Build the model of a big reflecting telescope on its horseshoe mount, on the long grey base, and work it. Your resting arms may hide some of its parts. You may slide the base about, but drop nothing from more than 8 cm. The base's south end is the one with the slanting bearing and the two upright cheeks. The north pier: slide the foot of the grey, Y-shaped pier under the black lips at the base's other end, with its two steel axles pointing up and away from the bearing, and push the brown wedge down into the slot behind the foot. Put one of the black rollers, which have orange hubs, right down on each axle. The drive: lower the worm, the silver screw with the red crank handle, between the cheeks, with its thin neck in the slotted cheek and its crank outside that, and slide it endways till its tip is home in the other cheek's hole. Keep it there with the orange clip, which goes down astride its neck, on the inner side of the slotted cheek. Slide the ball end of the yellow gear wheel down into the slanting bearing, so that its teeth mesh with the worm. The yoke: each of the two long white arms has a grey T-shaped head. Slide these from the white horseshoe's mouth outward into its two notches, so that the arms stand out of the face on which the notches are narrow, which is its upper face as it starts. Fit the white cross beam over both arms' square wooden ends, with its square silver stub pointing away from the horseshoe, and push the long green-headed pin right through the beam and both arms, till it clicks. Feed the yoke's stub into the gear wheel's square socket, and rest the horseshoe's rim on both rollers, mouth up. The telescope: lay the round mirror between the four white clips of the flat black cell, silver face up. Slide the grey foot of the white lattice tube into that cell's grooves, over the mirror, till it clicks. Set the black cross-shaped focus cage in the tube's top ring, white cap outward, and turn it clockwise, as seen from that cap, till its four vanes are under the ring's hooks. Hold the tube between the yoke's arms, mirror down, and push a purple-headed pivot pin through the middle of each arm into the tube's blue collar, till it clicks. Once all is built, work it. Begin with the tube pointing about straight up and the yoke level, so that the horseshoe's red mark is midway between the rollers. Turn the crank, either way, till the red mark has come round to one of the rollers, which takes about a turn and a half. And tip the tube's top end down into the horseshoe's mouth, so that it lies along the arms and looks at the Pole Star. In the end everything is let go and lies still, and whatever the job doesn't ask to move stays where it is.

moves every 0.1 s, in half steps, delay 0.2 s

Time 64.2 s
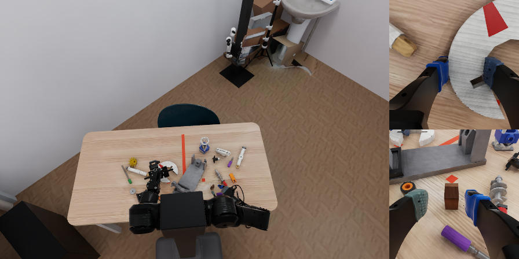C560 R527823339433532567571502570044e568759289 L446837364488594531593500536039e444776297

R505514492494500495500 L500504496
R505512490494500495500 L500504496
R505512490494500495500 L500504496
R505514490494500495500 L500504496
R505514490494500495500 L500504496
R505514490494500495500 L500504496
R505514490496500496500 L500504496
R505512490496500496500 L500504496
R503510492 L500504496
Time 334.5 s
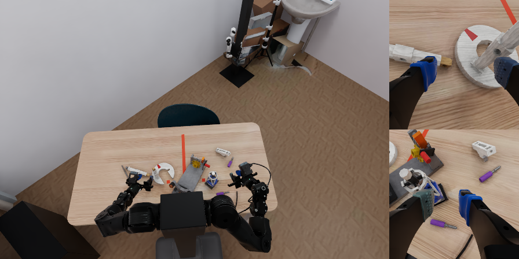C560 R549789348454564561588522543030e561759265 L430820357530551581594469484067e409755283

L465516486468472495500
L465514488468470497500e504504478
L469512493468472495500e510512479
L473514491469470491500
L477522492467470489500
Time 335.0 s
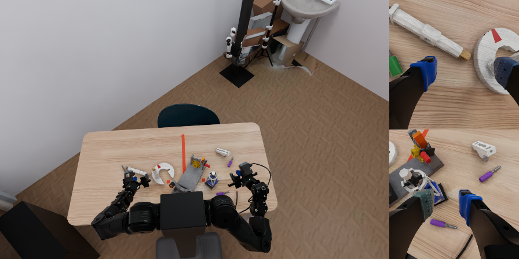C560 R549789348454564561588522543030e561759265 L422819357513565575591463517067e408754280

L478516500469472487500
L479512508471472487500e521528508
L478508514471470487500
L482512514471470487500
L482512520471472487500
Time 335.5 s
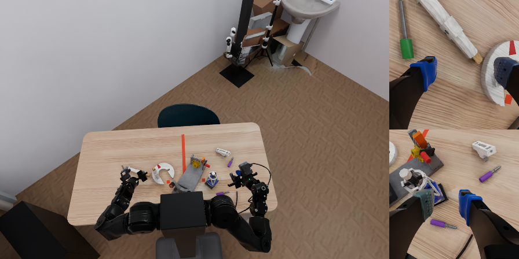C560 R549789348454564561588522543030e561759265 L419822358503580559579461548067e411758281

L485512525473474491500
L489510525474476497500e531528547
L496508520478484498500e532526539
L503510514481490504500
L501512508479496512500
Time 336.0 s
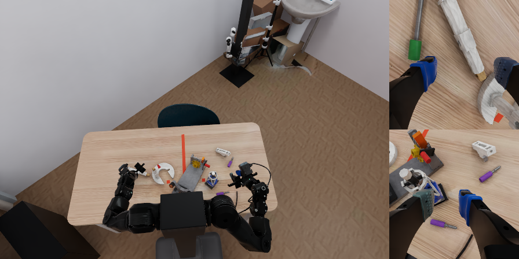C560 R549789348454564561588522543030e561759265 L416824363496590543565470570067e416763290

L503512506478502514500
L504510504480508520500e521508534
L502510502479512524500e521508530
L510512497482510516500
L505510494485508513500
